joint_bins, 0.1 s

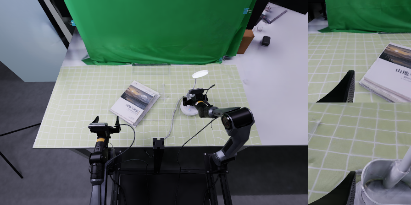R joints 21 101 -34 16 -27 -9, 389 -187 60, 78 15 -61, 19 -98 0, 99. L joints 5 0 1 -13 17 14, 180 299 167, 98 2 -21, 2 -100 -1, 100. Camera -166 41 983, 48 1 -88, 2 -100 0

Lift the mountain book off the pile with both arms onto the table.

128 126 130 129 129 127 255 128 128 128 128 128 128 255
